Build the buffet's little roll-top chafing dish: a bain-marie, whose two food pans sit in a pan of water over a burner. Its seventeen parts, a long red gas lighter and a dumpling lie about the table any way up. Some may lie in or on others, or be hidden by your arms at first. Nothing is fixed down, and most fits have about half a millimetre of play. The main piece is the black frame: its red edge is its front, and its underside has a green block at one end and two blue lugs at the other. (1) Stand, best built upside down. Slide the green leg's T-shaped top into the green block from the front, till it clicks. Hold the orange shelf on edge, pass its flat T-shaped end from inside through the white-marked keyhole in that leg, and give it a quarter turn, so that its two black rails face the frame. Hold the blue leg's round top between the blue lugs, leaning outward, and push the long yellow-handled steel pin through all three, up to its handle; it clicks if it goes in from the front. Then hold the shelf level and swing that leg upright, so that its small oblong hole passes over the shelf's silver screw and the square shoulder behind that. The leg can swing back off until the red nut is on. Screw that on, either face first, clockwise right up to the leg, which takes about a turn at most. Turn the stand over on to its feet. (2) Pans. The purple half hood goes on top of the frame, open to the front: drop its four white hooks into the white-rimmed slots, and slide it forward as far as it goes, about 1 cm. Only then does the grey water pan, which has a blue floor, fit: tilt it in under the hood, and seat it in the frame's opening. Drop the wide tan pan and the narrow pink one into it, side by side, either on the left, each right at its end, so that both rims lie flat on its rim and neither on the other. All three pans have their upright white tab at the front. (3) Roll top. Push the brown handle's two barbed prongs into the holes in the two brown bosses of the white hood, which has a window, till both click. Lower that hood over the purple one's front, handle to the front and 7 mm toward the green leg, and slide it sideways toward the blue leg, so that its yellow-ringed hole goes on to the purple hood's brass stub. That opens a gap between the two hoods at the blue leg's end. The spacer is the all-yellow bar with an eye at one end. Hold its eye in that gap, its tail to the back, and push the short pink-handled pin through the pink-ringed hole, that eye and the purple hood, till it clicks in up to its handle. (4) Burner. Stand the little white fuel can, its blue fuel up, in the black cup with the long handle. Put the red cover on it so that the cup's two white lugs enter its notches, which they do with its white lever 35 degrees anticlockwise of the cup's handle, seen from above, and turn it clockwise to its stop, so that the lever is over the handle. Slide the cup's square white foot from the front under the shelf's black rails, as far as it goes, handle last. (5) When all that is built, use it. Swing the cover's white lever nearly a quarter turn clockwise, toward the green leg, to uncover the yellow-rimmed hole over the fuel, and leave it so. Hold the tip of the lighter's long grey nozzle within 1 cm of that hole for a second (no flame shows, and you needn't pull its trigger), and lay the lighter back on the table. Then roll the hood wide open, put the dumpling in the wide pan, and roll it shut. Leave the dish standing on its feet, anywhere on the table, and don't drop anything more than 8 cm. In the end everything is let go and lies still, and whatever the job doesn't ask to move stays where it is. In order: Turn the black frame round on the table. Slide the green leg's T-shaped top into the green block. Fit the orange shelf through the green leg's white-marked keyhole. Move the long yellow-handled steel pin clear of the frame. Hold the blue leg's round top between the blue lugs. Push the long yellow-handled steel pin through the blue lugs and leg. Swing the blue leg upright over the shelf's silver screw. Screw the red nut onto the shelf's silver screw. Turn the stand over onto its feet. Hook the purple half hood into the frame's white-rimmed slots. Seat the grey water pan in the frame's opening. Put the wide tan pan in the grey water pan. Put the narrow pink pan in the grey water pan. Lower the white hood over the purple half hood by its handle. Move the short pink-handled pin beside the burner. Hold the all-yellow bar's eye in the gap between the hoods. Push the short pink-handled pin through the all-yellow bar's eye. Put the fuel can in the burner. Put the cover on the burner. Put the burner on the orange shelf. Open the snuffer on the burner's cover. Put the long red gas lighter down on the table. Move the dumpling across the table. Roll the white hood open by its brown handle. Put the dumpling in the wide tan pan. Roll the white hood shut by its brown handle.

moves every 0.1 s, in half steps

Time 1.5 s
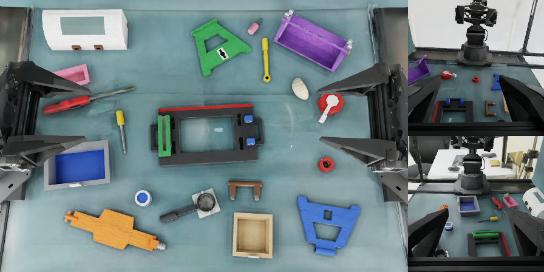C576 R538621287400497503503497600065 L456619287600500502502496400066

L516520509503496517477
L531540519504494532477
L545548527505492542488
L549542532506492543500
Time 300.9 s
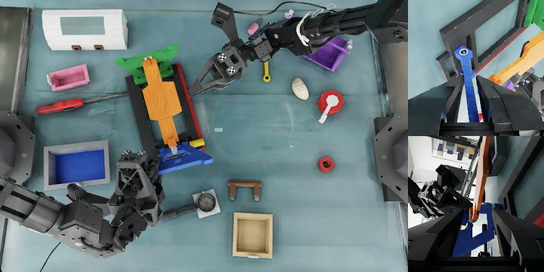C576 R489673315415507448494597524032 L475681281525566570490429570013

R485498514478508500500
R485496511480506498500
R491496509488504499500
R497498508
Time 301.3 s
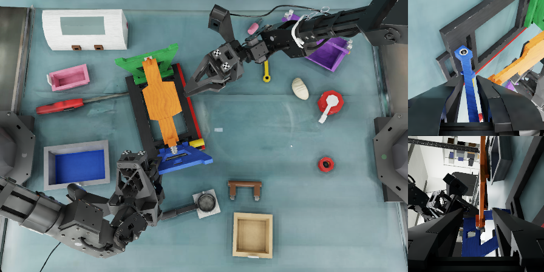C576 R487673316414503450495599514032 L475681281525566570490429570013

R499498509
R500500510
R500498510
R500498510
R500498510
R500498510
R500498510
R500498510
R501500508
R501500508
R500500507
R492504501499502502491
R483508496499500502491
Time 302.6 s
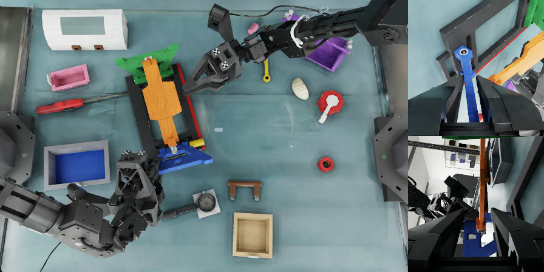C576 R486673316413502451495599513028 L475681281525566570490429570013

R482510490502500501495
R482508487
R487504491
R489504492
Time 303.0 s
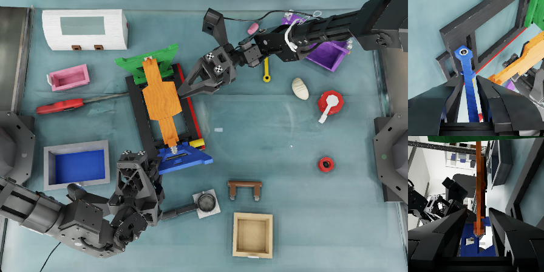C576 R483674315413502450495599513023 L475681281525566570490429570013

R489502495
R486502492
R484502491
R489502492
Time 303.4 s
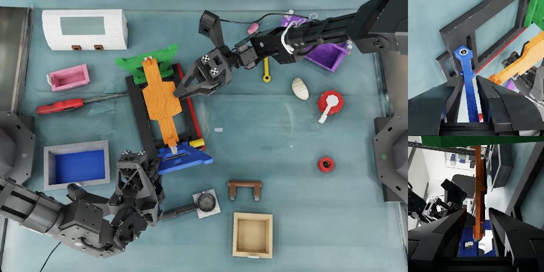C576 R481674313413502450494599513023 L475681281525566570490429570013

R495502497
hold
hold
hold
R499498502500500500477
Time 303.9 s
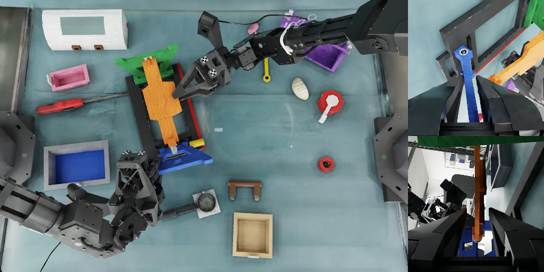C576 R481674313413502451495599514017 L475681281525566570490429570013

R499498502500500500477
R500500500500500500489
hold
hold
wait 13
